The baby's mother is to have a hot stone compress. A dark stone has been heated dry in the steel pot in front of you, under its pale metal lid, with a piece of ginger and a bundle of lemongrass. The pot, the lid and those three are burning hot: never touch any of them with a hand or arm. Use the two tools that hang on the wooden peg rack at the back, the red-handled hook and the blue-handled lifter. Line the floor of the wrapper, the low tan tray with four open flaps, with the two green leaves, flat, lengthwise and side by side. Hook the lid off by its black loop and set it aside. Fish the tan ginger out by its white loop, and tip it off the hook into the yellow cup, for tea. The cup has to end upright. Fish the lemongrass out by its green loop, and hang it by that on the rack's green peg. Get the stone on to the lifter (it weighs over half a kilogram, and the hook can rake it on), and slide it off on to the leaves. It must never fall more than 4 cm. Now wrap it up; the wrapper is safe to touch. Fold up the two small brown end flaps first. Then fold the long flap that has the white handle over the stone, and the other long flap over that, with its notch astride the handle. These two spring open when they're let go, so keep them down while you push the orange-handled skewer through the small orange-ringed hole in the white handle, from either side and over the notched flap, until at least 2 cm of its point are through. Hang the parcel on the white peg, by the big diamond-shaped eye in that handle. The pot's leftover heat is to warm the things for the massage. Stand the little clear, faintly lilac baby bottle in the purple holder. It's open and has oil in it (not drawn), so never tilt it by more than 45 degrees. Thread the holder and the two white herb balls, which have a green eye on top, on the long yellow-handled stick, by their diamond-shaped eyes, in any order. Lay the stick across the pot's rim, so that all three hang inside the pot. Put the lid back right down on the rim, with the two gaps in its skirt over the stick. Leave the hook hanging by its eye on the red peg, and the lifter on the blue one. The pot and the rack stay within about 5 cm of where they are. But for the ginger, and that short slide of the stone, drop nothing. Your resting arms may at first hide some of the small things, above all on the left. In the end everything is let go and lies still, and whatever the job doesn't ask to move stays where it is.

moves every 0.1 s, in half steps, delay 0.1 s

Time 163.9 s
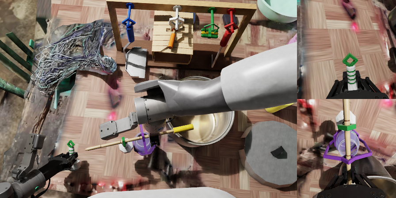C570 R504699292500600500479500598009e565581289 L439725283549564559587458473017e381615209

L508468495553538488490
L503462492553538488490
L497454488551540490490
L495446488552542492490
L491450491550542494490
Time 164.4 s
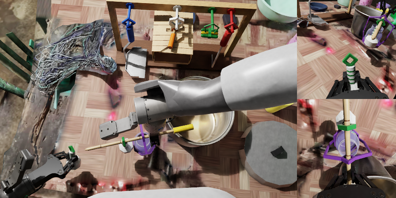C570 R504699292500600500479500598009e565581289 L443714280578526557563474426017e384625206

L493456492544542495490
L500474502534534498490
L507488512528526500490
L523494514516514499490
L531496518506504500490
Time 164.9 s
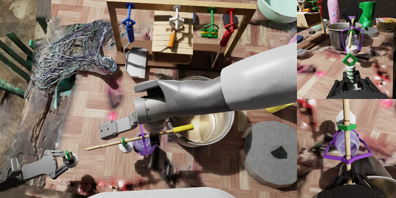C570 R504699292500600500479500598009e565581289 L444707278594509534535499406017e388635208

L523496508
L508496503
hold
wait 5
L514502503502502498490
L527504506502504496490
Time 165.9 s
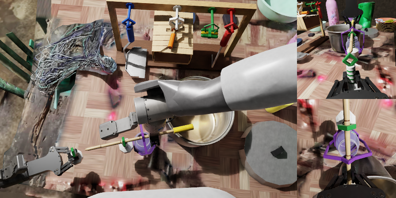C570 R504699292500600500479500598009e565581289 L448706280594508534534500406017e389637209

L531504508502506496490
L529504510502506496490
L525502508
L523500506
L520498505
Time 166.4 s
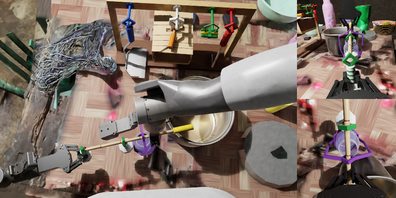C570 R504699292500600500479500598009e565581289 L455708281595505530530500405017e392642211

L520498505
L520498505
L521498507
L531498508
L541498509
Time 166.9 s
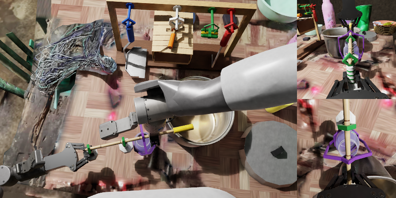C570 R504699292500600500479500598009e565581289 L460708283595505530530500405017e392643211

L549498510
L551498512
L545496511
L535496509
L518498505
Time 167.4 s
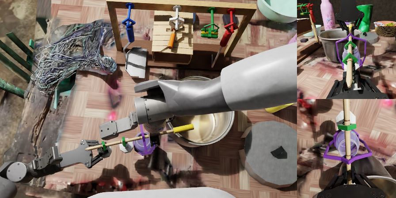C570 R504700292500600500479500598009e565581289 L471708285595505530530500405017e394645212

L506498502
hold
hold
L500498500500500500514
L500500500500500500514
L500500500500500500512
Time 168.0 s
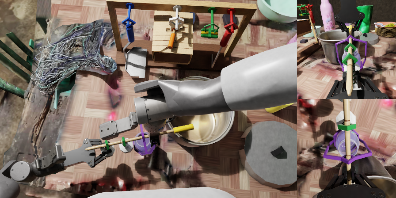C570 R504700292500600500479500598009e565581289 L472707285595504530530500405023e394646212

hold
hold
hold
hold
L473506494
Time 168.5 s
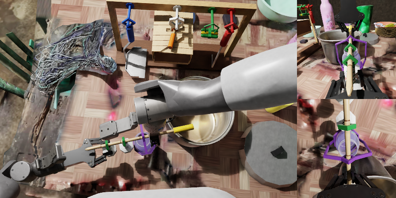C570 R504700292500600500479500598009e565581289 L472707285595504530530500405030e394645211

L447510488
L419516486498488506500
L405516487497478508500
L403514487491462511500
L407512493489450515500
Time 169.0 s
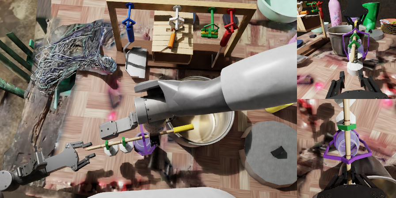C570 R504700292500600500479500598009e565581289 L455709284590508542542500409030e391640208

R504482504 L425508483489454513500e474436452
R510466505502500500492 L437506485491460511500e485450461
R515442513506500502492 L455504489493472509500
R519428513506500502492 L469504490494482506500
R523420516506500504492 L486502495498492502500
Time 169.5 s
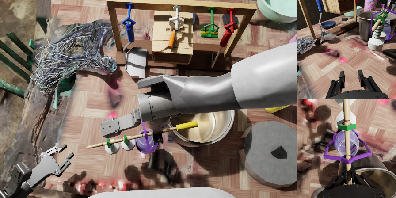C570 R507690293500600502479498598009e570574286 L437711284567520571573500431030e385627200

R525420518506500504492 L498502494
R536426525508500501492
R544434531508500501492
R565456537508500503492 Le505504486
R577472544508498503492 Le507506485
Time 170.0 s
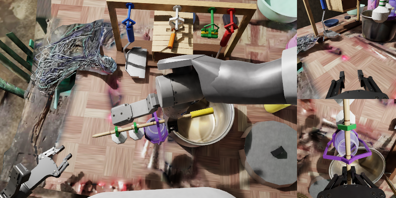C570 R515674298497600507478493597009e581563279 L437711283567521571573500431030e385626200

R585490544506500502492
R585498544508500501492
R587502542506500500492e578524472
R585502542506500500492e582536472
R579504540504502504492
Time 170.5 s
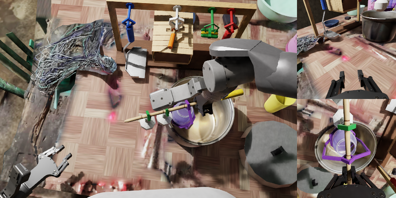C570 R537672310496599514475486596009e598561270 L437711283567520571573500432030e386626198

R581504542504500504492
R586504546506500502492e565536463 Le505504488
R585506544508502501492e568548465 Le505506486
R554534528504502504492
R533556516
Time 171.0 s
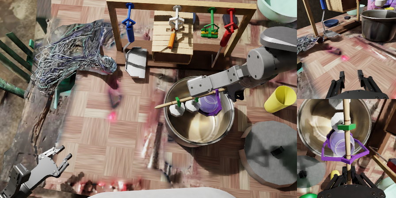C570 R556674321494598519474480594009e613570263 L437711283567520571573500432030e386627196

R516572503e515560515
R508578499e517572517
R499582492
R502580496
R502568498
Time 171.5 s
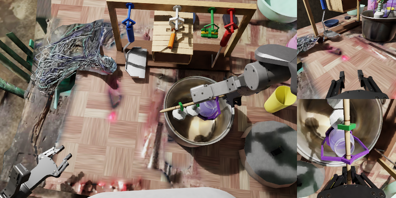C570 R559691322493598520474479594009e616582266 L437711283567520571573500432030e387627196

R502560496e505556510 Le505504488
R500546498e508552501 Le507506487
R500540494
R502528500
R500522502
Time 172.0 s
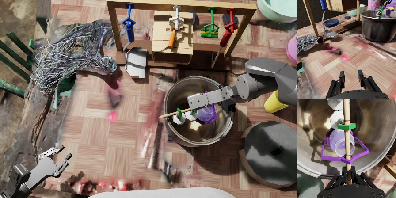C570 R560703322494598519474480595009e616592269 L437711283567521571573500432030e387628195

R500518502
R500518502e504522498
R500510502e504518498
R500506498
hold
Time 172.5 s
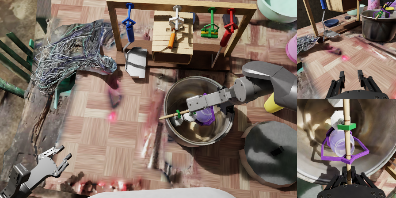C570 R559707322493598519474480594009e615595269 L437711283567521571573500432030e387628195

hold
hold
hold
hold
hold
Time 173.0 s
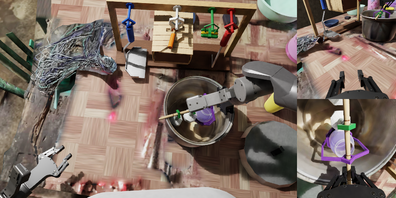C570 R559707322493598519474480594009e615595269 L437711283567521571573500432030e387628195

hold
hold
hold
hold
hold
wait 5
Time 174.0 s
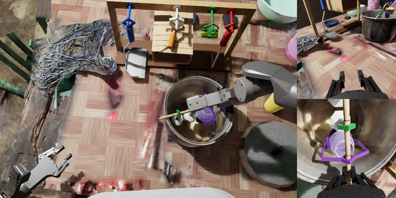C570 R559707322494598519474480594009e615595269 L437711283567521571573500432030e387628195

hold
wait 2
R500500500500500500522
R500500500500500500522
R500500500500500500517
hold
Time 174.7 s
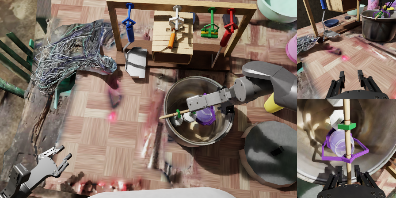C570 R560707322494598519474480594028e616595269 L437711283567521571573500432030e387628195

hold
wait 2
R502472494
R503446490
R502446498507516514500
R502460502514532527500
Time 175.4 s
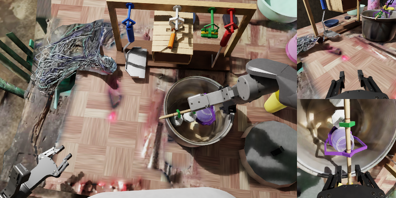C570 R560700321491597521479477595029e619594264 L437711283567521571573500432030e387628195

R505476508517540535500
R505484514517544539500
R510486523517546539500
R510486529517544539500
R509486537517544537500
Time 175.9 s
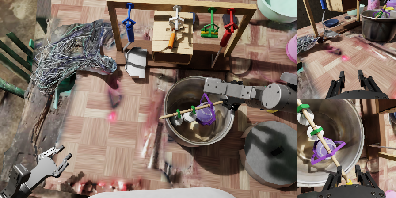C570 R561694328472585545527462588029e629599249 L437711283567521571573500432030e387628195

R511488541517544537500
R511490545519544539500
R514492549517546537500
R512494549517544535500
R506492554519544535500e493536509
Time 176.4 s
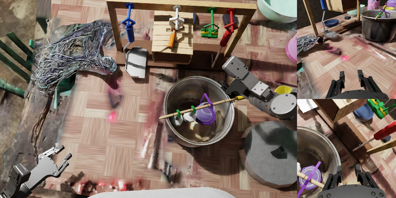C570 R563690340470566568569466564029e631604245 L437711283567521571573500432030e387628195

R506494550519546535500e487542517
R502494548519546535500
R500494548516544533500
R498492552518544533500
R497494546516540529500
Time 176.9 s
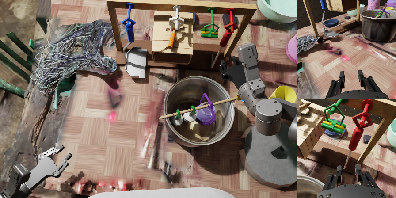C570 R565687354487544589596484522029e626614251 L437711283567521571573500432030e387628195

R495498536514534525500
R496496526509524517500
R495498518505516510500
R501496510504508506500
R498500504e498512496
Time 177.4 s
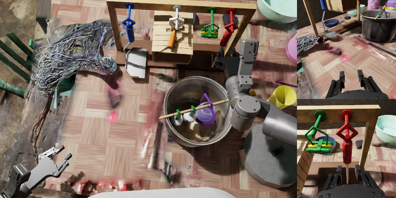C570 R565685362503535594600499498029e620622258 L437711283567521571573500432030e387628195

R500502500
hold
hold
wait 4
Re503522482
Re501546464
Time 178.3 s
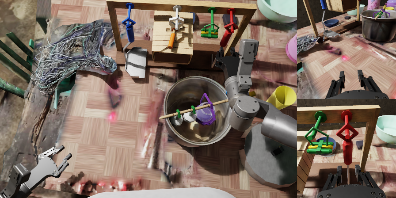C570 R564685362502533594600499498029e619626256 L437711283567521571573500432030e387628195

R504504498e499556454
R504506496e494558452
R500506496e487560455
R498508496e483558455
R500508496e477558456
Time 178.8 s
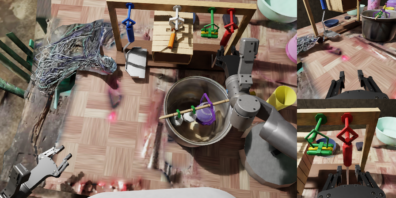C570 R565684363502533594600499498029e618637246 L437711283567521571573500432030e387628195

R500506496e473556456
R502506496e469554458
R500504496e465552458
R500506496e459550461
R500504496e455548463
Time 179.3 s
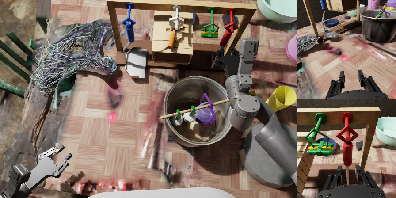C570 R565685362502533594600499498029e611651236 L437711283567521571573500432030e387628195

R500504498e451546465
Re447542468
R500504498e444540470
R500504498e442536472
Re438534474
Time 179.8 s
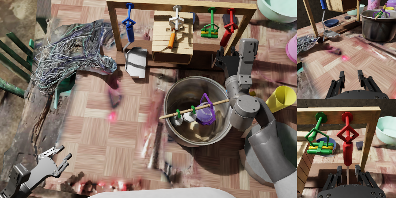C570 R565685362502534594600499498029e599661227 L437711283567521571573500432030e387628195

Re449524482
hold
hold
hold
hold
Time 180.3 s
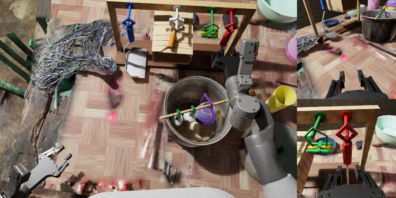C570 R565685362503534594600500497029e590666224 L437711283567521571573500432030e387628195

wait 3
R501508520498500500515
R503514538498500500515
R502516550500500500509
R500516550
R499512540
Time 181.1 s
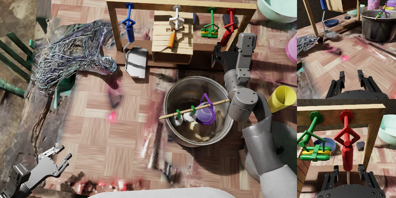C570 R565689370502535594600500497043e589666230 L437711283567521571573500432030e387628195

R500508532
R499504518
R498500506
R498500502
hold
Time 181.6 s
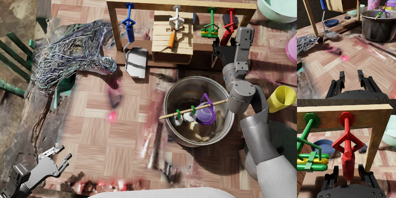C570 R565690374503535594600500497043e587665235 L437711283567521571573500432030e387628195

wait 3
R498500500500500500460
R500500500500500500460
R500500500500500500470
R500500500500500500479
R500500500500500500479
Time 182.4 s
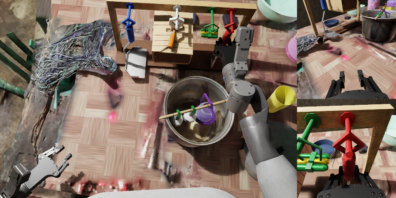C570 R565690374502535594600500497022e587665234 L437711283567521571573500432030e387628195

R500500500500500500479
R502492500
R502484498
R500482476
R503486456
R502492442502496498490
R503492438502492498490
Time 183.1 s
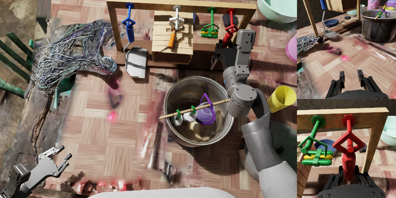C570 R564687369501534594600500498022e590665229 L437711283567521571573500432030e387628195

R541480431504482500490
R577466426506474502490
R615460423506478498490
R618460419504478500490
R618466411504480500490
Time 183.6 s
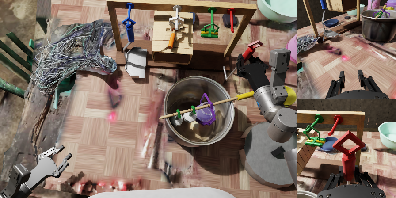C570 R579679351482529594598502518022e608654210 L437711283567521571573500432030e387628195

R615472405502482500490
R605482394500484500490
R602484388500486498490
R592494381496488498490
R585496375496488498490
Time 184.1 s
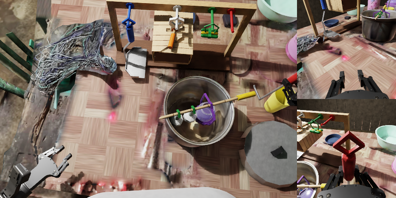C570 R603671326465525590594503535022e618635188 L437711283567521571573500432030e387628195

R577502370496490498490
R575506368494494498490
R564512365492494499490
R558518365492494497490
R547532374492494497490
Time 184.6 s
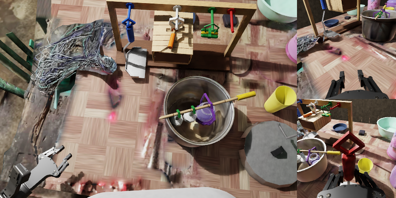C570 R620671292456529585589504545022e612625172 L437711283567521571573500432030e387628195

R540542385490494497490
R525552428492496499490
R514558467496498500490
R499550492
R498538504e519500517
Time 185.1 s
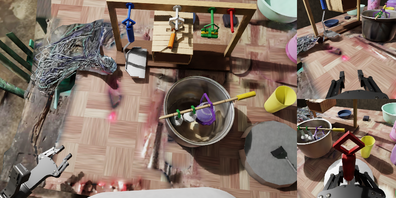C570 R626683272452534581587505549022e609623168 L437711283567521571573500432030e387628195

R498518506e517492513
R500508500
hold
hold
hold
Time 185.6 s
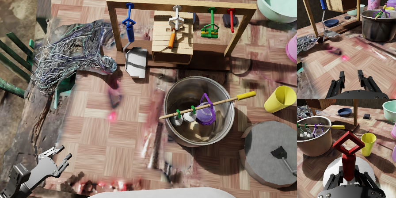C570 R626687273452534581587506549022e611623170 L437711283567521571573500432030e387628195

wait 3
R493500513502498500490
R486502525502496500490
R477502540
R473500546
R471496544e515500517
R473496540e513500515
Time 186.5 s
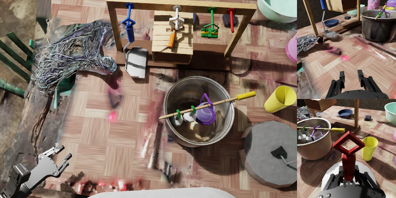C570 R622687281451534580586505550022e613624172 L437711283567521571573500432030e387628195

R482488523
R491480509
R498474504
R500474502
R496460502502498500490
